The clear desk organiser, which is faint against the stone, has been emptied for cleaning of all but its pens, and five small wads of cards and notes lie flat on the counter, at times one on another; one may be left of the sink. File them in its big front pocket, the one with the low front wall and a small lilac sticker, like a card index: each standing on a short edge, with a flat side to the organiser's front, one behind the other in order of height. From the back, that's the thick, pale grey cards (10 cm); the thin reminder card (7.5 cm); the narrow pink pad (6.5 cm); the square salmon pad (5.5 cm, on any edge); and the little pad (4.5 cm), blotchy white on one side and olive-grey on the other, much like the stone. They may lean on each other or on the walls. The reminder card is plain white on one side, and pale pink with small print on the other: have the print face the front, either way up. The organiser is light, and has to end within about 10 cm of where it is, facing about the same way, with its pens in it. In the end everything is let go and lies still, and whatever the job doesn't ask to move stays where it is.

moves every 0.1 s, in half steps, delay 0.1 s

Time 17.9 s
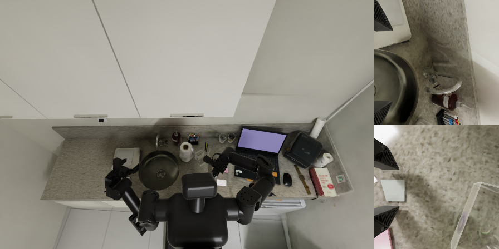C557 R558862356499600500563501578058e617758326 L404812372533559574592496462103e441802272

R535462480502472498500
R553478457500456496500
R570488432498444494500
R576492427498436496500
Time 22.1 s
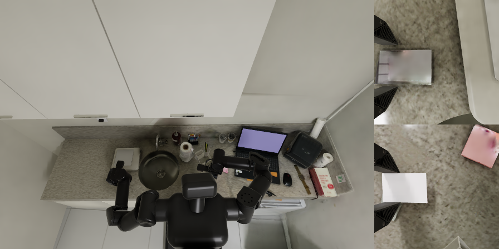C557 R549858350503600500525499597048e608758332 L373863340500600499599500486068e407787274

R348500542498516502490 L504510502
R364500539498514502490 L502504502
R382500533498512502490e386492531
R433502520500508500490e435478524 L500500500500500500469
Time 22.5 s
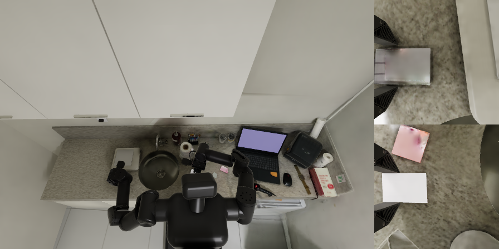C557 R520858358502600499534501594048e583766339 L374865340500600499599500486068e409788275

R479504517 L500502500500500500469
R499514508 L500502500500500500476e510508501
R488520505 L504504498500500500485e510508501
R486522503500502500490e485478513 L506504498500500498486
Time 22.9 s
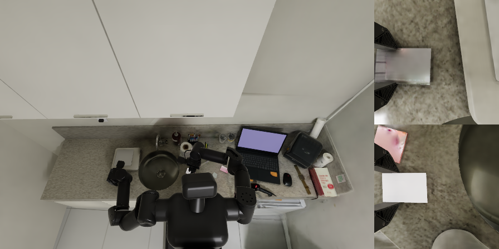C557 R514860361502600499537500593048e575763343 L373864340499600499599501486052e409788275

R486522503e483474515 L504504498500500498486
R499516510 L504504498
R498510506 L504504498
R498504502 L504504498
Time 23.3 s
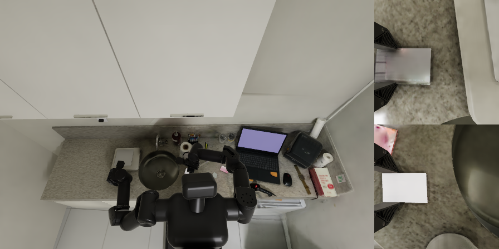C557 R512864361502600499538500593048e572761344 L373864340499600499599500486052e410788275

Re498490504 L504504498
Re500490504 L504504496
L504504496
L504504498
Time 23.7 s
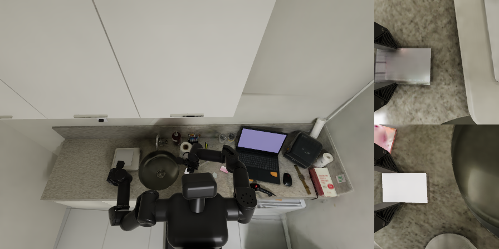C557 R512864361502600499538500593048e572760344 L373864340499600499599500486052e410788275

L504504498
L504504498
L504504498
L504504498
L504504498
L504504498
L504504498
L504504498
R500500500500500500518 L504498498
R500502500500500500518 L504494498
R500502500500500500515 L506482498
